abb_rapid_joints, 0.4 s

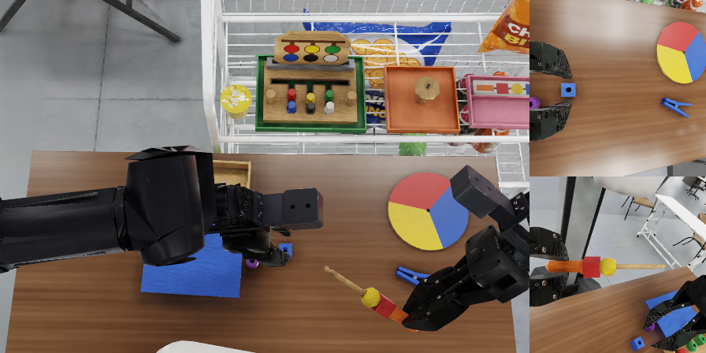R joints -63 -85 75 -126 -58 52 67, 221 -211 212, -39 66 -64, 76 -16 -63, 16. L joints -70 30 -87 -114 47 66 -22, 348 -47 89, -2 -40 -92, -100 6 0, 31. Camera 148 -12 1070, 31 0 -95, -2 -100 0
T_ROB_R: MoveAbsJ [-63.2,-84.9,74.7,-126.0,-58.3,51.7,66.6], vmax, fine, tool0;
T_ROB_R: g_MoveTo 15.7;
T_ROB_L: MoveAbsJ [-70.0,29.8,-86.7,-113.7,47.0,66.1,-21.9], vmax, fine, tool0;
T_ROB_L: g_MoveTo 31.0;

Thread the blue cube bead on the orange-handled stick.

T_ROB_R: g_MoveTo 0.0;
T_ROB_L: MoveAbsJ [-67.3,29.3,-89.4,-110.0,43.8,62.0,-21.4], vmax, fine, tool0;
T_ROB_L: g_MoveTo 29.8;
